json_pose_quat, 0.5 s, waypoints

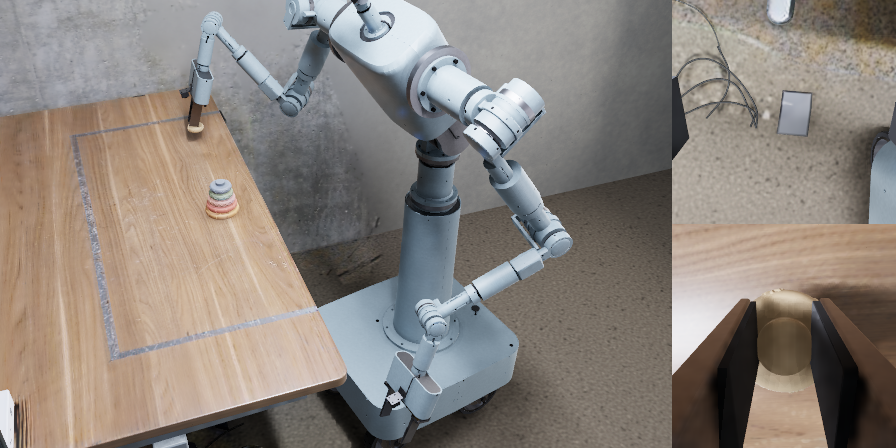R 436 -644 72, 26 -5 -96, -22 -98 0, 22. L 352 409 -324, 32 1 -95, -1 -100 -1, 88. Base. Camera 1061 1324 1154, -41 -69 -59, -86 50 0
{"right": {"position": [0.436, -0.644, 0.072], "rotation": [0.013, 0.985, -0.110, 0.136], "gripper": 0.022}, "left": {"position": [0.352, 0.409, -0.324], "rotation": [0.006, -0.987, 0.007, -0.160], "gripper": 0.088}, "base": [0.000, 0.000, 0.000]}

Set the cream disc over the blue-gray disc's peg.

{"right": {"position": [0.478, -0.528, 0.102], "rotation": [-0.003, 0.991, 0.017, 0.135], "gripper": 0.012}, "left": {"rotation": [0.006, -0.987, 0.008, -0.161]}, "base": [0.000, 0.000, -0.002]}
